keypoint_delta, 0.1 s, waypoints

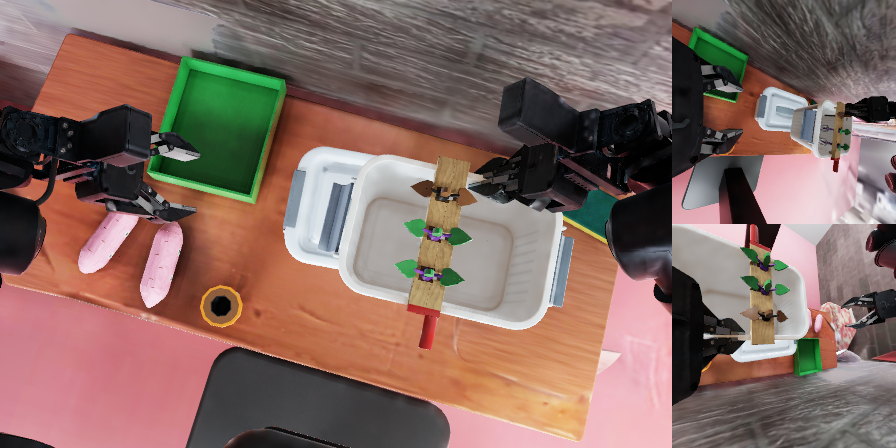R 174 752 178, -57 82 1, 22 14 96, 3. L -178 761 182, 65 76 -2, -3 0 -100, 60. Camera 1049, 0 99 17, 100 0 0

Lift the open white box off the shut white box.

R539507430499500533505499522 L500500501499500503500501494
